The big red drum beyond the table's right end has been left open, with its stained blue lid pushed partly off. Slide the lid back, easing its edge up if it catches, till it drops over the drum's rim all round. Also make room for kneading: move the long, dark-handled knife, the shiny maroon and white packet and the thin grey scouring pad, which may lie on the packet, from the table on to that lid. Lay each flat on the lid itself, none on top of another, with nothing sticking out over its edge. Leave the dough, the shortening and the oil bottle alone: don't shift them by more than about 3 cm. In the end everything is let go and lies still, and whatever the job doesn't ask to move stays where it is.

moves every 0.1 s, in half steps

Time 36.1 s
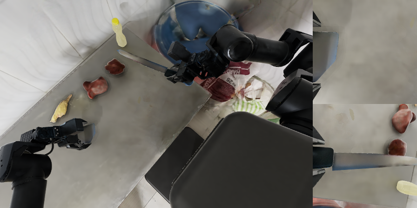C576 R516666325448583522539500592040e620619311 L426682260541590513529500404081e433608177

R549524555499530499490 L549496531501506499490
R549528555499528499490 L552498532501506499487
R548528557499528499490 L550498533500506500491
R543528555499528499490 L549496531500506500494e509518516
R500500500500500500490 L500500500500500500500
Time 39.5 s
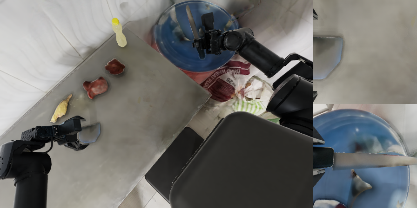C576 R556701389486583554597499526040e616630301 L423685261545589512526500403101e435611182

R526538557500514503490 L504518499
R525538555499514501490 L507518499
R524536554500514500490 L507518499
R524538554501514501490 L507518499
R521542551500514503490 L507516499
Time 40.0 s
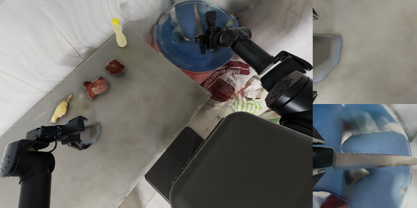C576 R565712403493583556599499513040e606632307 L425689262545589512526500403101e436613183

R511524530499508501490 L503512497
R503524524501506501490 L503512497
R506530524501504501490 L504512499
R507538517499506501490 L506512498
R503526519 L504510499
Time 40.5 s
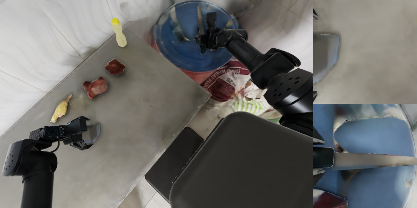C576 R568721409496583556600500507040e598632311 L426691262545589512526500403101e436613184

R500520516500504500490 L501508499
R502514514 L501508499
R498510510 L501508499
R498510507 L503508497
R497510503 L501506499
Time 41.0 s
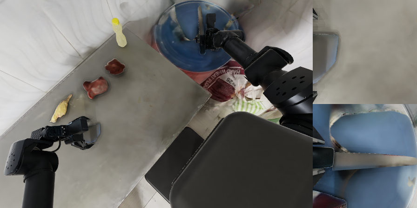C576 R569725411498583556600499505040e592632314 L426692262545589512526500403101e436614184

R496510501 L500506497
R496510501 L500506497
R496512501 L500506497
R496506501500500503521 L501506499501498499470
R496500501500500503521 L501504499501500499470
